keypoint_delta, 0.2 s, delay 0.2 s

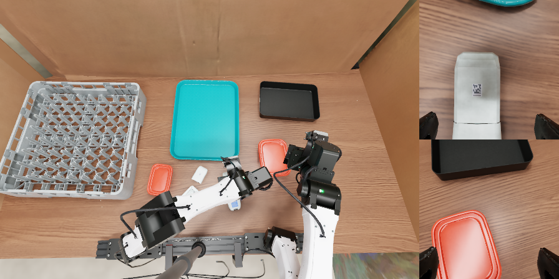R 300 711 243, 20 70 69, 97 -2 -26, 69. L 82 878 174, -4 95 31, 98 -2 20, 71. Camera 945, -1 93 37, 100 1 0

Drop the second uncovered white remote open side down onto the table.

R500500500495500501504499499 L496534512493506496484496495
